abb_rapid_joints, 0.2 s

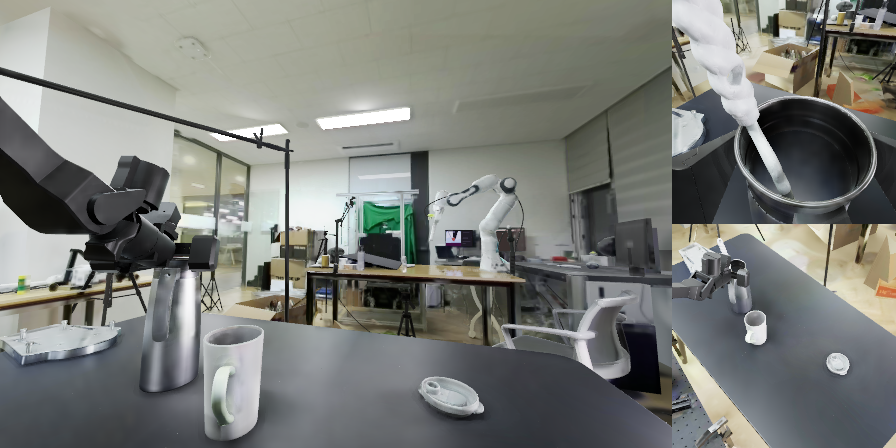R joints 23 92 56 17 -11 -4, 438 217 220, 79 53 -32, 56 -83 0, 79. Camera 108 -278 263, 91 41 8, 41 -91 1
MoveAbsJ [22.6,92.3,56.1,17.0,-10.6,-4.1], vmax, fine, tool0;
g_MoveTo 79.1;

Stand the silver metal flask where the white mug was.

MoveAbsJ [22.6,91.8,57.1,15.7,-10.6,-4.1], vmax, fine, tool0;
g_MoveTo 62.0;
